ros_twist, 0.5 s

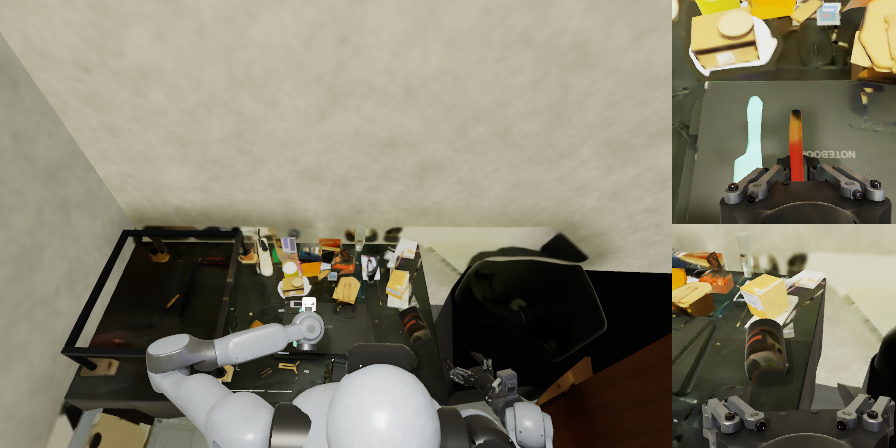R 291 -328 163, 77 22 -60, 25 -97 -3, 90. L 432 141 58, 43 0 -90, -1 -100 0, 13. Camera -99 58 1276, 64 0 -77, 1 -100 0

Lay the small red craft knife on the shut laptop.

right_twist: {linear: {x: 0.000, y: 0.000, z: 0.000}, angular: {x: 0.00, y: 0.00, z: 0.00}}
right_gripper: {position: 0.090}
left_twist: {linear: {x: 0.003, y: 0.002, z: -0.016}, angular: {x: 0.00, y: -0.01, z: 0.01}}
left_gripper: {position: 0.036}
